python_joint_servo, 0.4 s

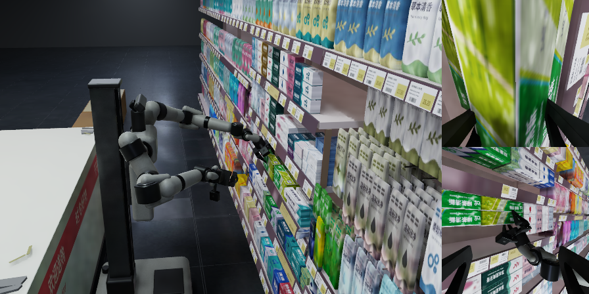R joints 60 108 87 -148 -77 -18 2, 418 -58 646, 56 71 -42, -79 62 0, 83. L joints -58 43 -52 -84 -17 26 -48, 682 238 608, 56 -1 -83, -83 1 -56, 55. Torso joints 381. Camera 172 -1780 1429, 11 93 -34, 99 -12 0
right.servo_j([1.041, 1.893, 1.519, -2.583, -1.336, -0.322, 0.028])
right.gripper.move(0.083)
left.servo_j([-1.013, 0.744, -0.903, -1.458, -0.292, 0.455, -0.845])
left.gripper.move(0.055)
torso.move(0.381)

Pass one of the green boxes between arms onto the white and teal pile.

left.servo_j([-1.029, 0.770, -0.917, -1.503, -0.283, 0.481, -0.847])
left.gripper.move(0.044)
